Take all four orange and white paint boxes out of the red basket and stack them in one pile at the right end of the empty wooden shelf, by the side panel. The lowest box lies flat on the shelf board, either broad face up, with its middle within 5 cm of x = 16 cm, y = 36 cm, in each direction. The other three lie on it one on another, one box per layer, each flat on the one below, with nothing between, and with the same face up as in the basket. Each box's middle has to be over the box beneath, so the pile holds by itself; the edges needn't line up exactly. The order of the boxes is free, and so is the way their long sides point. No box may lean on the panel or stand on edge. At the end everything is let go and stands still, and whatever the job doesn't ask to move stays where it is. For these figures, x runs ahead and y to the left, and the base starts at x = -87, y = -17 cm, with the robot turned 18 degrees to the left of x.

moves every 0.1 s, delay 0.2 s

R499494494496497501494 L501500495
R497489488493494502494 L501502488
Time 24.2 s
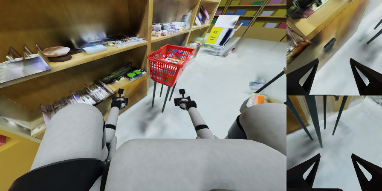C546 R587654388515563576597478500089e575603269 L444654388487564576598520500089e455604269

R496480482489490503483 L503506475
R495477477486488503488 L503510463
R496477478487489503482 L503513457
R496478482489490502489 L503513457e507511459
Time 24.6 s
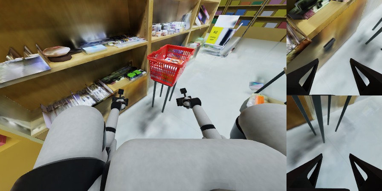C546 R586650381506573568598481512073e582601267 L446652384488563577598519500089e455606264

R496482486491492502494 L503511463e509509465
R496483486491492502488 L504511463
R495482484491491503488 L505509461
R495481484491491502494 L503509460
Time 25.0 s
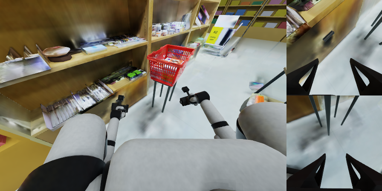C546 R586644374497583556596486525057e591596266 L447655371487563576598520500089e456609251

R496480484490491502488 L502511459
R494480483489490503488 L504509460e510500462
R496481486491491502494 L503506465e511499467
R497478483490491502489 L504508465
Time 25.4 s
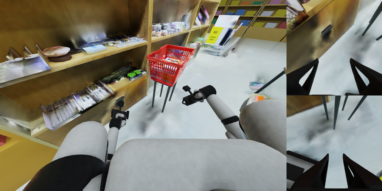C546 R584637366487591540592496539036e601587268 L450658355488564576598519499089e458610236

R495478478488490503489 L505507467
R497482486492492502493 L503505476
R498484490494493501489e514468507 L501504484
R495487487492493502489 L499500490
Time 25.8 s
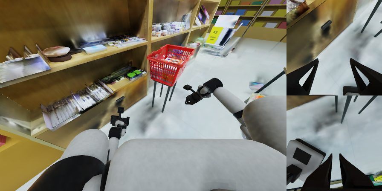C546 R584630359480595524587506550020e609574270 L452660343488565575598518500089e461609225

R499487488493494501500 L498500492
R503485494495496500500 L498502491
R499490496497497501500 L498501494
R498494495497497501494 L499500496
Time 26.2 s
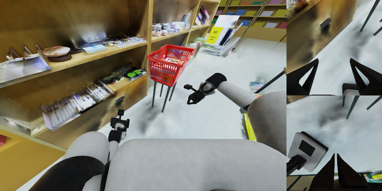C546 R583626353477596512582513556006e613564272 L453661340488565575598518500089e462609222

R498495495497497501494e503481503 L499499497
R497494495497497501500e503480504 L499500497
R500490499498498501500 L499500497
R500490498498497501500 L499501497
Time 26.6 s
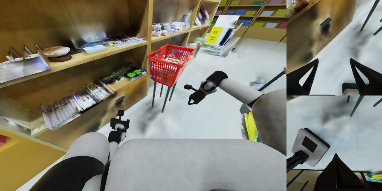C546 R582624350475597505579518559000e614557274 L453661339488565575598518500089e462608221

R498495497498497501500 L498500498
R499498499 L498500498
R499498501 L498500498
L498500498
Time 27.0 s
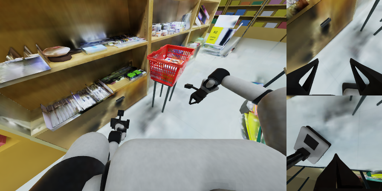C546 R582622349474596502577520560000e615552274 L453661339488565575598518500089e462608221

R498499501 L499500498
R498499501 L499500498
R498499501
R497499501
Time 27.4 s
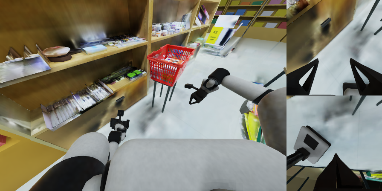C546 R582621349474597502577520560000e615552274 L452661339488565575598519500089e462608221

R498499501
R498499501
R498500501
R498500501
R498500501
R497499500
R497499500
R498500500
R498500500
R497499500
R497499500
R498499500
R498500500
R497500500
R497499500
R498499500
R498499500
R497500500
R498493500e499494501 L500493500e500493500
R498486500e500487501 L500486500e500486500
R498480500e499481501 L500480500e500480500
R497477500e499479501 L500478500e500478500
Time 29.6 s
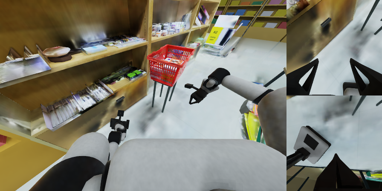C546 R582621349474597502577520560000e615551274 L452660338488565575598519499089e462607220

R497477501e499478501 L500478500e500478500
R498477500e499478501 L500478500e500478500
R498477500e500478500 L500478500e500478500
R498477500e500478501 L500478500e500477500
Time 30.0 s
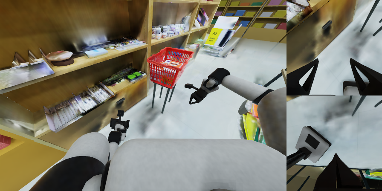C545 R583619348474597502577520560000e615550273 L452658337488565575598519499089e462606219

R498477500e499479501 L500477500e500477500
R498477500e499479501 L500478500e500478500
R498477500e499478501 L500478500e500478500
R497477500e499478501 L500478500e500478500
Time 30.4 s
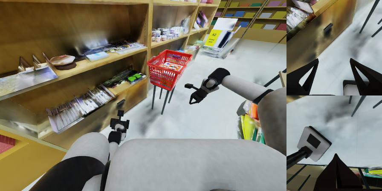C546 R584622344474597502577520560000e616553269 L454661334488565575598519499089e463609216

R498477500e499478501 L500478500e500478500
R498477500e499478501 L500478500e500478500
R498478500e499479501 L500477500e500478500
R498477500e499478501 L500477500e500477500
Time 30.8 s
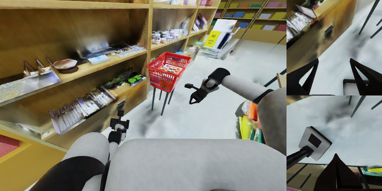C545 R586619348474597502577519561000e618550273 L455658337488565575598519499089e465606219

R497477500e499478501 L500478500e500477500
R497477500e499478501 L500478500e500478500
R497478500e499479501 L500479500e500478500
R497478500e499479501 L500479500e500478500
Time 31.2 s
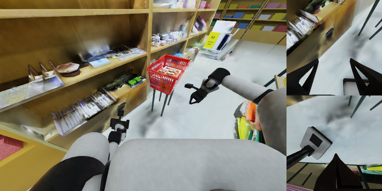C546 R587616345474597502577519561000e619547270 L456655333487565575598519500089e466603216

R498477500e500478501 L500478500e500478500
R498477500e500478500 L500478500e500478500
R497478500e499479501 L500478500e500478500
R497478500e499479501 L500478500e500477500
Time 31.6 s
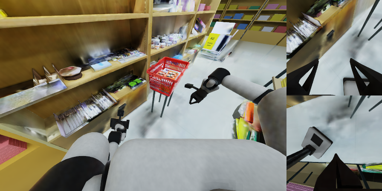C546 R584621346474597502578519560000e616552270 L453661336488565575598519499089e462608218

R497478500e500478500 L500478500e500477500
R498477500e500478500 L500478500e500478500
R498478500e500478500 L500479500e500478500
R498478500e500479500 L500479500e500478500
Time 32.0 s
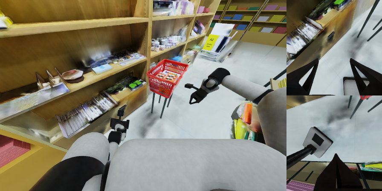C546 R580622347474597502578519560000e612553271 L449661336488565575598519499089e458609218

R498478500e500478500 L500478500e500478500
R498477500e500478500 L500478500e500478500
R498477500e500478500 L500478500e500477500
R498477500e500478501 L500478500e500477500
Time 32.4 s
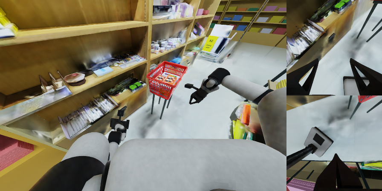C546 R584618347474597502577519560000e616549272 L453657336488565575598519499089e462605218

R497477500e500478501 L500478500e500477500
R497477500e499479501 L500479500e500478500
R498477500e500479501 L500479500e500478500
R498478500e499479501 L500478500e500478500
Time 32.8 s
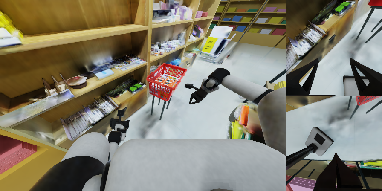C547 R585619342474597502578519560000e617550267 L455658332488565575598519499089e463606214

R498484500e499485501 L500485500e500485500
R497491500e499492501 L500492500e500492500
R497496500e499497501 L500497500e500497500
R497498500e499499501 Le500498500
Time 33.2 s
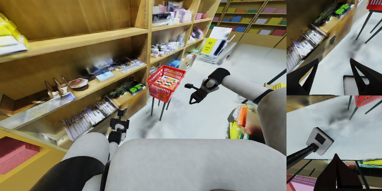C546 R585620345474597502577519560000e617551270 L454659335488565575598519499089e463607217

R497498500e499500501 Le500499500
R498498501
R498499500
R497498500
R497498500
R497499500
R498499500
R498498500
R498498500
R498499500
R498499500
R498498500
R498498500
R498499500
R497499500
R497498500
R498498500
R498499500
R498499500
R497498500
R498498500
R498499500
R497499500
R498498500
R498498500
R498499500
R497499500 B504497503
R498498500 B508494505
R498498500 B512491507
R498499500 B515489507
R497499500 B516489507
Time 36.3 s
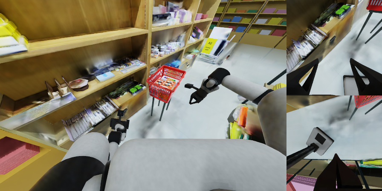C546 R583622347474597502577519561000e616553272 L452661335487565575598519500089e463609217

R498498500 B516489507
R498498500 B516489507
R498499500 B516489507
R497499500 B516488506
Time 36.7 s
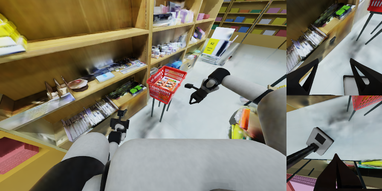C545 R583623351474597502577519560000e615553276 L452662340488565575598519499089e461609222

R498498500 B515488507
R498498500 B515488507
R498499500 B515488507
R497499500 B516489507
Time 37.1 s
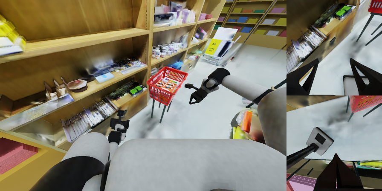C546 R582625344474597502577519561000e614555270 L451664333487565575598519500089e461611215

R498499500 B516489507
R498498500 B516489507
R498498500 B516489506
R498499500 B515488506
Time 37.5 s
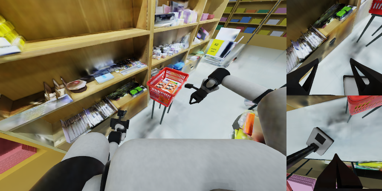C545 R584620349474597502577519561000e617551274 L454659337487565575598519500089e464607219

R497499500 B515488507
R498499500 B515488507
R498498500 B516488507
R498498500 B516489507
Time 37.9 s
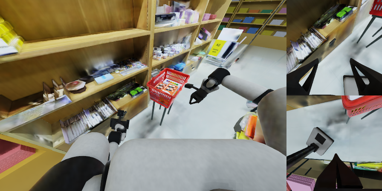C546 R584622346474597502577519560000e616553270 L453661335488565575598519499089e462609217

R497498500 B516489507
R497499500 B516489507
R498499500 B515489507
R498499500 B515488507
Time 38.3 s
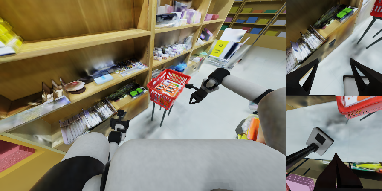C546 R587622347474597502577519560000e619552272 L456661336488565575598519499089e465608218

R498498500 B515488507
R498498500 B515488507
R498498500 B516488507
R497499500 B516489507
